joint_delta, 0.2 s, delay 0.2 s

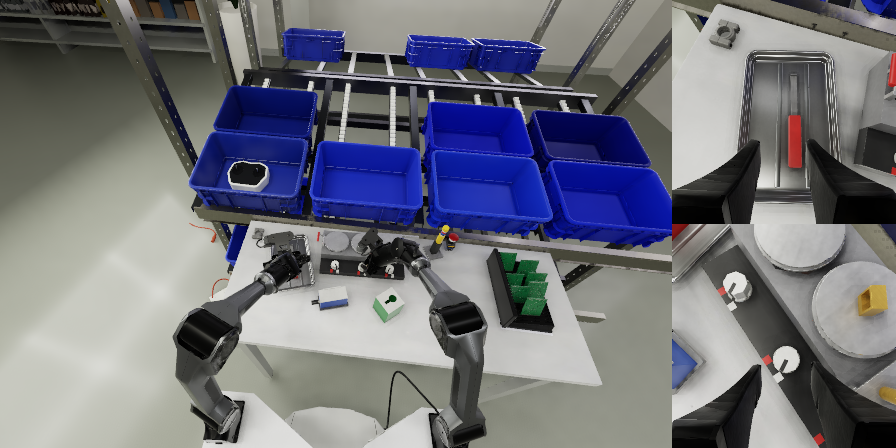R joints 17 119 -92 27 45 -54, 460 -81 87, 27 42 -87, 83 -56 -1, 39. L joints -27 99 -68 41 38 -72, 431 191 119, 57 16 -80, 27 -96 0, 38. Camera -57 22 953, 62 1 -79, 6 -100 3

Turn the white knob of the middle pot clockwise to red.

R504530508518466478501 L500500500500500500501
